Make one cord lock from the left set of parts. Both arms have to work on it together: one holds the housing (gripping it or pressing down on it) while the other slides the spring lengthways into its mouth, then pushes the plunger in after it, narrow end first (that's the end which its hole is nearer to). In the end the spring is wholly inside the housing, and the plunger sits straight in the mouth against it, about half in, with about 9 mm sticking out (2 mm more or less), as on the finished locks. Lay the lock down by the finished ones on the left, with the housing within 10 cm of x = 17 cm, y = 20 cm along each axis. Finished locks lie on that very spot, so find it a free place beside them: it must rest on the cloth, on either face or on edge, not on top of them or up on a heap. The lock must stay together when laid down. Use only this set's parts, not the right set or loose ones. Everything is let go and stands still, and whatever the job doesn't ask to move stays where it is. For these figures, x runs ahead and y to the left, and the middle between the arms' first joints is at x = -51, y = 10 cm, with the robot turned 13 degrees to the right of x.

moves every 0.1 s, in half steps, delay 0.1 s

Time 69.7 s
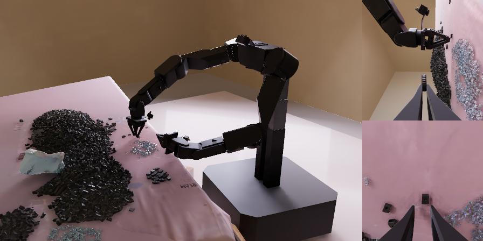C520 R440695724494600494566500425022e493604769 L472676680430489571489599505006e579658639

R507514498
R507514498
R507514498
R507514498
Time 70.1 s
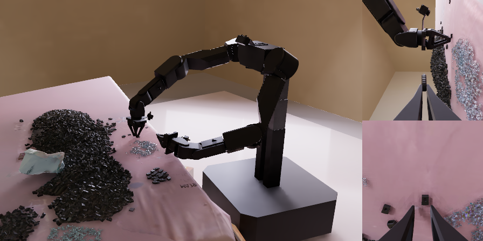C520 R440696724494600494566500425022e493605768 L472676680430489571489599505006e579658639

R505512498
R503506499
R503504499
R503504499
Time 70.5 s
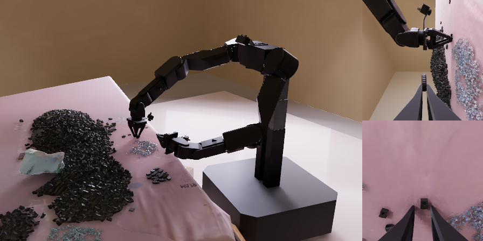C520 R441697724495600495566500425022e493605768 L472676680430489571489599505006e579658639

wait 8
R502504501501500498494
R502506501501500498494
R502506501500500500480
R501504503500502500484
R505502504501500498494
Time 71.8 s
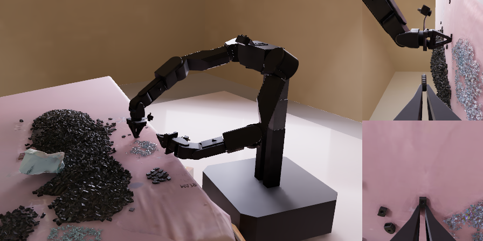C520 R440697723494600494566500425007e493606767 L472676680430489571489599505006e579658639

R505500504501500498494
R504498506501500498494
R505498504
R504498501
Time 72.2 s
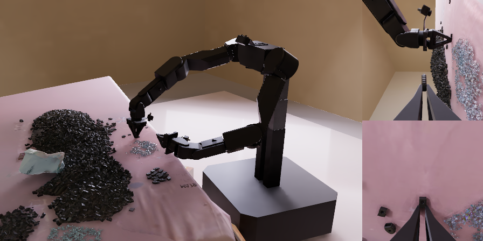C520 R440697723494600495566500425007e493606767 L472676680430489571489599505006e579658639

R504498501
R503498503
R502498505
R504498501
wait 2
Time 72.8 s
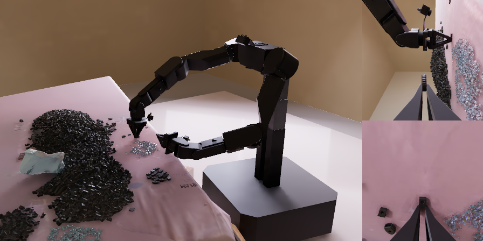C520 R441697723495600495566500425007e493606767 L472676680430489571489599505006e579658639

hold
hold
R500490500
R500480500
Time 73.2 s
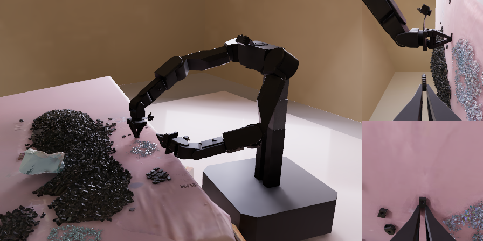C520 R441697723495600495566499425007e493605768 L472676680430489571489599505006e579658639

R499466496499512502494
R500458494499524502494
R499448485496530505494
R497442478494534506494
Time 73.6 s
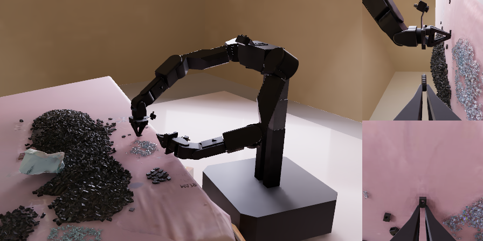C520 R443694725495600498555501417007e493603771 L472676680430489571489599505006e579658639

R507448475494534504494
R508452473494534504494
R510454472494534504494
R508452471494536504494
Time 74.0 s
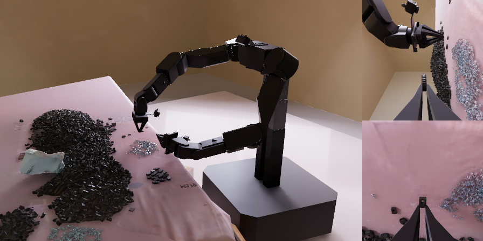C520 R446688722493600499530501405007e492600772 L472676680430489571489599505006e579658639

R513454464494534504494
R514456462496534505494
R519462454494534504494
R520464450494534504494
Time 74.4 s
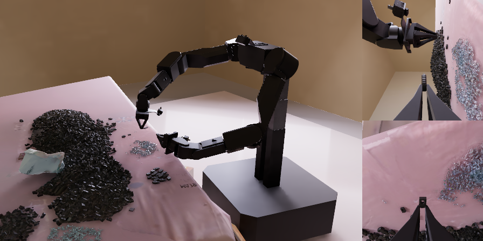C520 R449682720491600501501501400007e492599772 L472676680430489571489599505006e579658639

R523472455495534502494
R522476457495534502494
R528486459494536500494
R528490459494538500494
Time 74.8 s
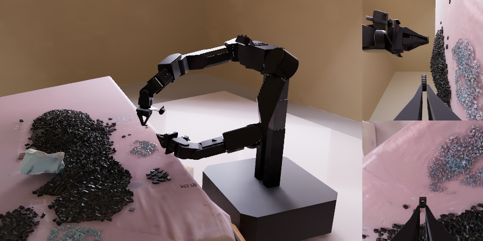C520 R452676714487599503475499403007e493601768 L472676680430489571489599505006e579658639

R528492459494540500494
R527494461492540497494
R524494462492540497494
R498484482501546504494
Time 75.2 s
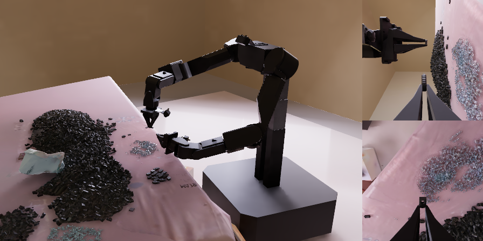C520 R461676706488599503451496413007e494609765 L472676680430489571489599505006e579658639

R502488482498548499494
R517508476497546497494
R526522475499542496494e504502489
R521510478503536499494e497482490
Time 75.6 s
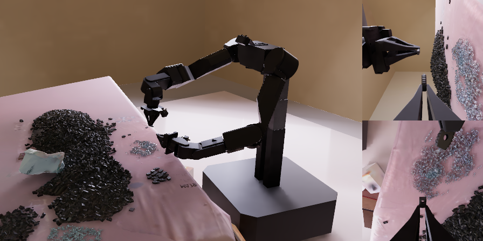C520 R463673700489599503425493434007e496614763 L472676680430489571489599505006e579658639

R501498498510518508494
R498484489501516504494
R497488484501522504494e496476492
R504492482499520502494e495472490
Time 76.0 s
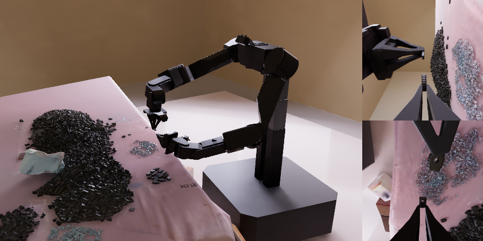C520 R467675697490599507414495449007e496613762 L472676680430489571489599505006e579658639

R496488492504512506494
R495486492502510505494
R498490489501510503494
R504492482499508502494e497466484
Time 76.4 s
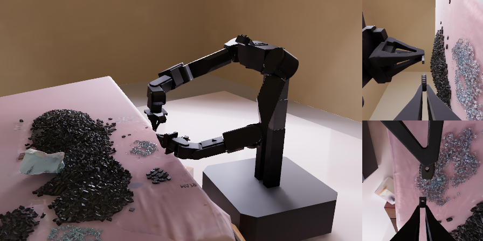C520 R467675695490599509409494458007e496611760 L472676680430489571489599505006e579658639

R504494484e495456483
R491486497505498508494
R490486492
R496490492
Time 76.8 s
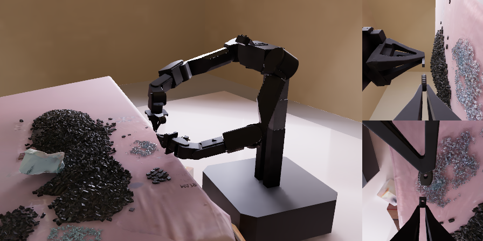C520 R468675694490599509408494461007e495607759 L472676680430489571489599505006e579658639

R496490492e500478487
R496490494e500476489
R488486498502498505494
R491486495
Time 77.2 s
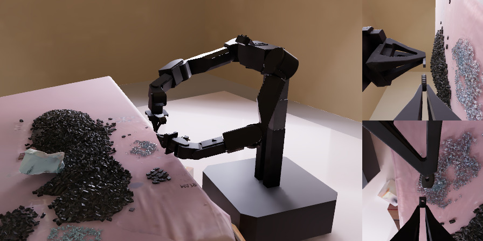C520 R469675693490599509408495461007e495605758 L472676680430489571489599505006e579658639

R493490495
R495490496
R497494497
hold
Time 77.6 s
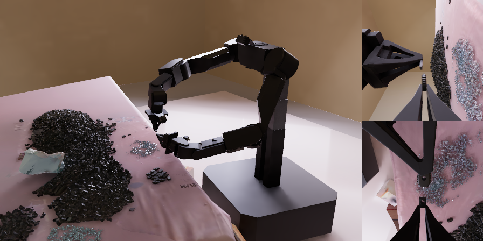C520 R468674692489599508408493461007e495604758 L472676680430489571489599505006e579658639

hold
hold
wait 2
R498504499
R499508497
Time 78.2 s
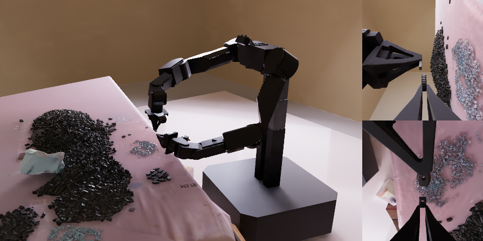C520 R468674692489599508408493461007e495604757 L472676680430489571489599505006e579658639

R501508496
R501508496e502480484
R501508496e502476484
R495500502505500504494
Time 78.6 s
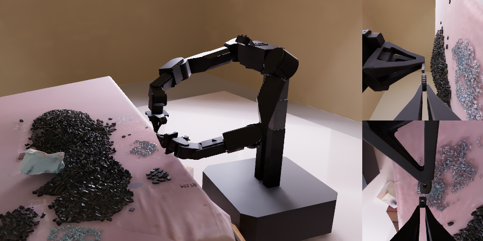C520 R469675691491599507408494461007e496603756 L472676680430489571489599505006e579658639

hold
R501504503
R501504503
R501504503
R501504503
R501504503
R501504503
hold
R499504502
R499504502
R501504503
R499504502
Re501486492
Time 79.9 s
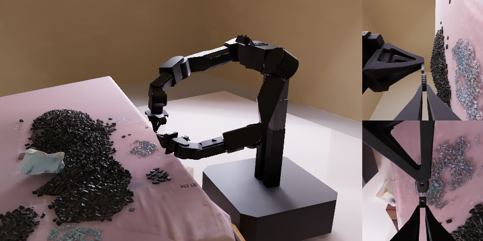C520 R468675691489599509408493461007e496601754 L472676680430489571489599505006e579658639

Re501486492
R497496503
R496488494
R500492494
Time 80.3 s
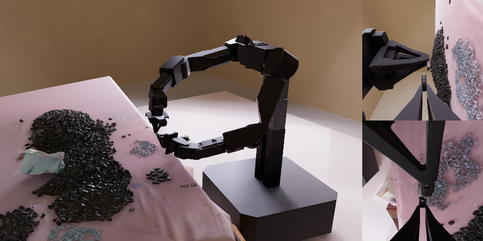C520 R469677692489599510408494461007e496600754 L472676680430489571489599505006e579658639

R499496497
hold
hold
hold
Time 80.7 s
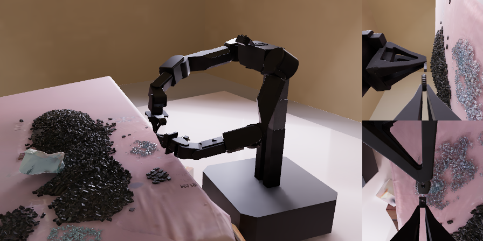C520 R468676691489599509408493461007e496600754 L472676680430489571489599505006e579658639

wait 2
R503500497
R504500495
R505500491
R505500491
R505500493
R501500496e503484486
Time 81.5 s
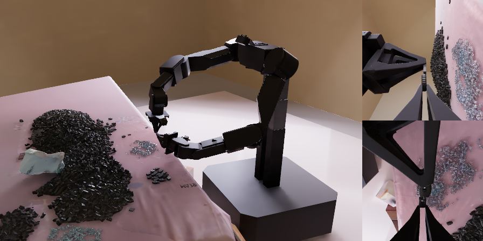C520 R469676690489599509409493460007e496599753 L472676680430489571489599505006e579658639

R501502496e503482486
R496498499
hold
R500504500
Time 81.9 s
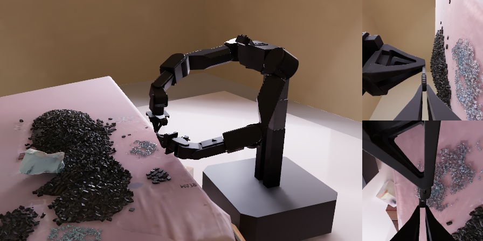C520 R470675689489599509409493460007e496597751 L472676680430489571489599505006e579658639

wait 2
Re503492492
Re503492492
hold
R499496497
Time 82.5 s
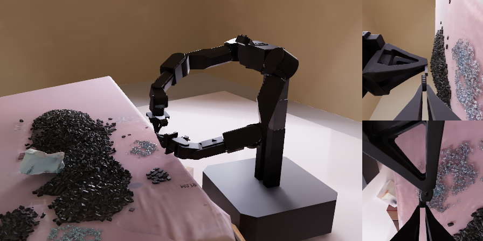C520 R470676689489599509408494460007e497596750 L472676680430489571489599505006e579658639

hold
hold
hold
hold
hold
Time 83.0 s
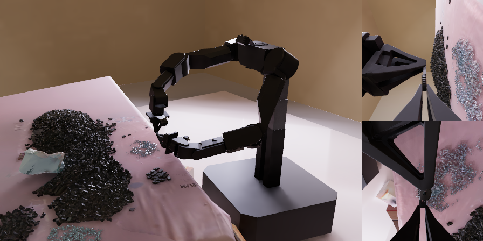C520 R470676689489599509408493461007e497596750 L472676680430489571489599505006e579658639

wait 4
R501498498
R499496497
R499496496
R499498497
hold
hold
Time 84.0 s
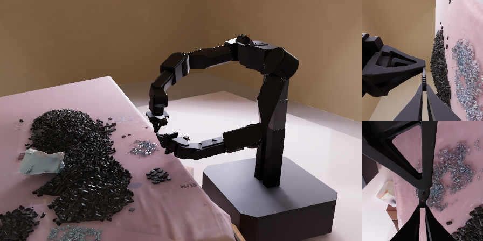C520 R469675689489599509408493461007e497596750 L472676680430489571489599505006e579658639

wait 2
R499498496
R500498494
R502500494
R502500494
hold
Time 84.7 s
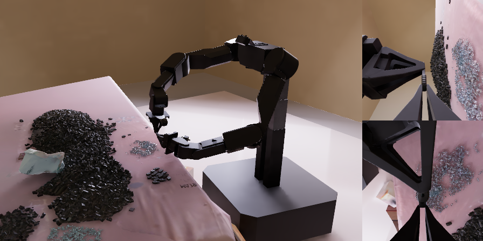C520 R470675688489599509408493461007e497596749 L472676680430489571489599505006e579658639

hold
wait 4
R503500497
R505502493
R503502492
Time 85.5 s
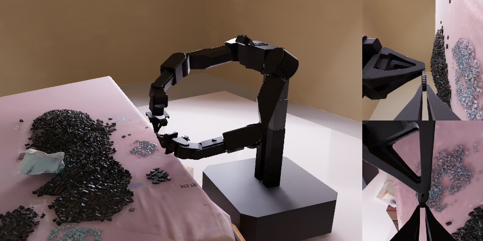C520 R470675687489599509408493461007e497596748 L472676679430489570489599505006e579658639

R505502493
R504502495
R503502497
R503502497
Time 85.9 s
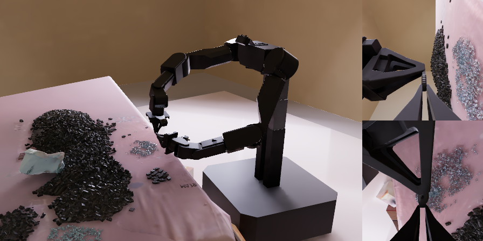C520 R470675687488599509408493461007e498596747 L472675679430489570489599505006e579658639

R503502497
R503502497
R505502498
R503502497
R505502498
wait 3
R500500500500500500524
R500500500500500500524
R500500500500500500519
R495500507
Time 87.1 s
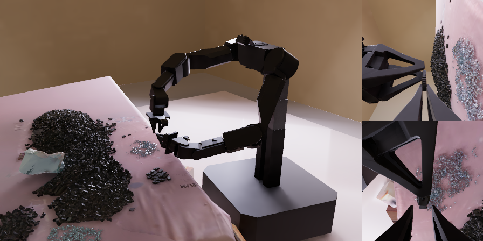C520 R470675686489599509408493460028e498596747 L472675679430489570489599505006e579658639

R495500507
R495502507
R497502503
R498500499487500495500
R499500496472502490500
R497500501467502486500
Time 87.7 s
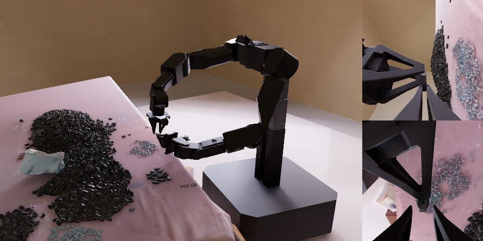C520 R471675684491600501408493461029e497596748 L472675679430489570489599505006e579658639

R503504499467502486500
R512508496471500487500
R517510494473498486500
R510506495478500490500
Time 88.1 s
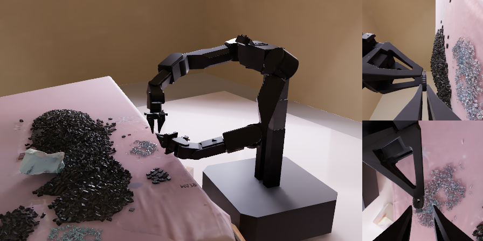C520 R470674683500597478407492465029e494598758 L472675679430489570489599505006e579658639

R504506499482500491500
R508506501488498493500
R506506502493500495500
R506504500
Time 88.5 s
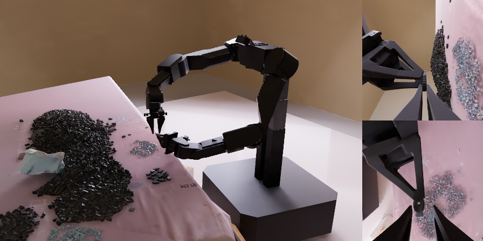C520 R470674682504594467406492466029e493600762 L472675679430489570489599505006e579658639

R506504502
R506506502
R506506502
R504504501
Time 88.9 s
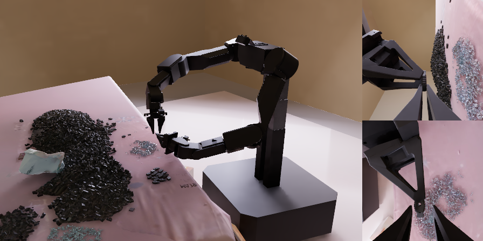C520 R471675682505594466406492466029e493600763 L472675679430489570489599505006e579658639

R501502503
hold
hold
hold
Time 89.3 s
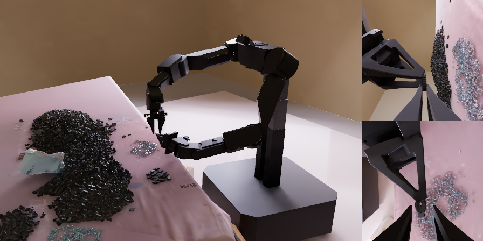C520 R471675682505594465406493466029e493601763 L472675679430489570489599505006e579658639

hold
R503502499500500500496
R503504499
R502504501
R502504501
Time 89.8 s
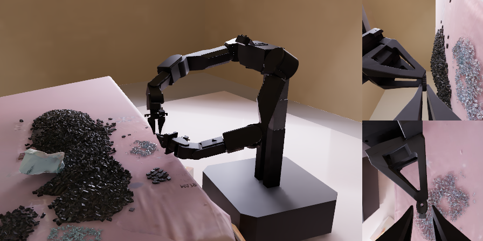C520 R472675682506594466407493465026e493601763 L472675679430489570489599505006e579658639

hold
hold
R499500502500500500475
R499500502500502500475
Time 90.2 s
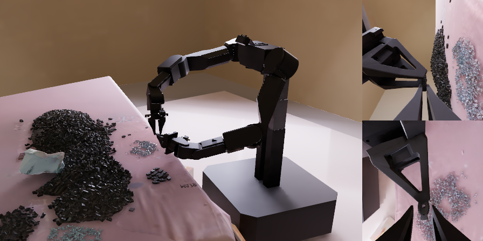C520 R472676682506594465407493465020e493601764 L472675679430489570489599505006e579658639

R499500502500502500487
R500500500500500500487
R500500500500500500487
hold
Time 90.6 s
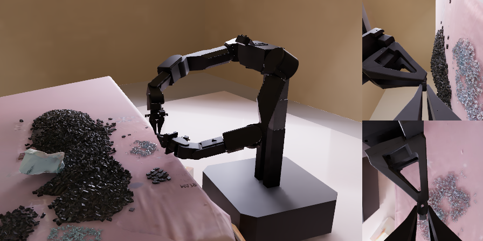C520 R472676682506594465406493465015e493601764 L472675679430489571489599505006e579658640

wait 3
L501500498499500502519
L500500500500500500519
L500502500500500500515
hold
hold
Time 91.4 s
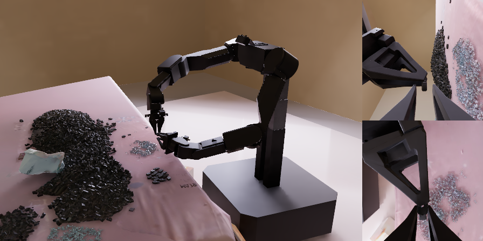C520 R472676682506594465406493465015e493601764 L472675679430489570489599505023e580658639

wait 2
L510502491
L520504480
R500500494503502503490 L542502466
R502502488505504504490 L563508450
R509500482503502503490 L561506456
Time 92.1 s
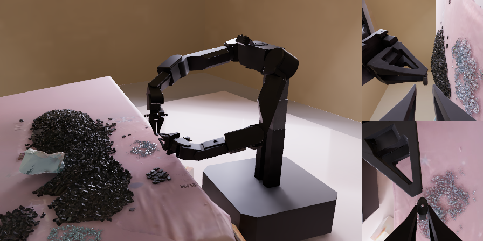C520 R470676683503594467406492468015e493601763 L476676676430489571489599505023e583658637

R515500471504502506490 L560496464
R517502464506504506490 L565484473
R521502459508504507490 L577486470
R519502471505502504490 L554494475
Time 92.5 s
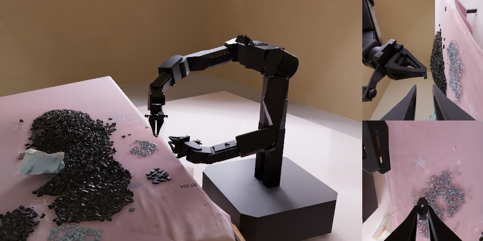C520 R470676679497596471405488473015e494601760 L488677670430489571489599505023e594659632

R517506470508504507490 L553488483
R512510466513510511490 L561480484
R520510452513510511490 L583484483
R521508461508504507490 L558492481
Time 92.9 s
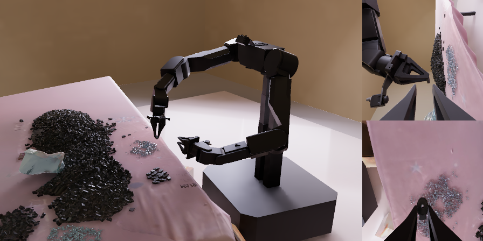C520 R472676673489597478404484478015e496602754 L499676667430489571490599505023e605658628

R509514463509512510490 L548484490
R497520461514522514490 L550478492
R511528440499520504490 L540482495
R522532429482518491490 L522496491
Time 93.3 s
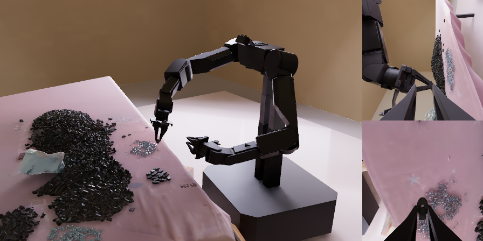C520 R474679665481597484403479487015e500604744 L509676665430489571489599505023e614656625

R504542453478524485490 L503488497
R489542466477528487490e521548482 L501486498
R492528480488518493490e515534488 L501488498
R505528481488512491490 L501488498
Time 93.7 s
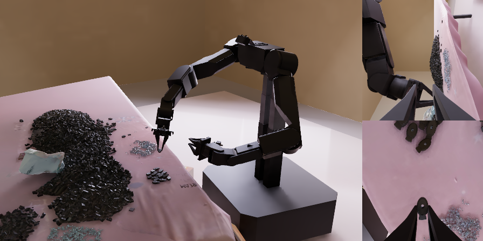C520 R476686655485595472401486503015e505611738 L510676664430490571490599504023e616656624

R504522476486512493490 L501490498
R500524487491512495490 L503494499
R500524494494510494490
R499518491491508495490
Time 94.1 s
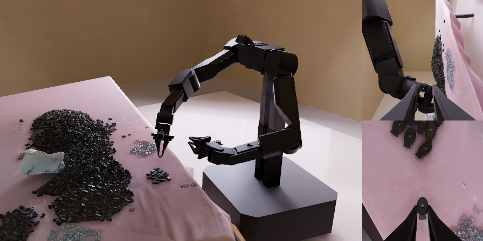C520 R476691653487593466401490511015e507615736 L510674665430489571489599505023e616656624

R499516491493508495490
R501512496497506497490
R503508497
R503508499
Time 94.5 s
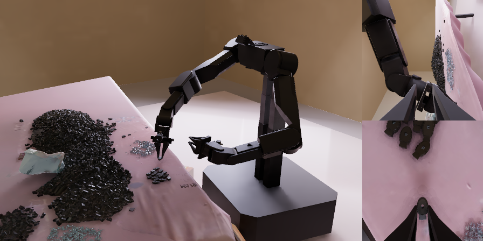C520 R476694652488592463401493515015e508617736 L510674664430489571489599505023e616655624

R504508501
R504510501
R502508501
R499506502
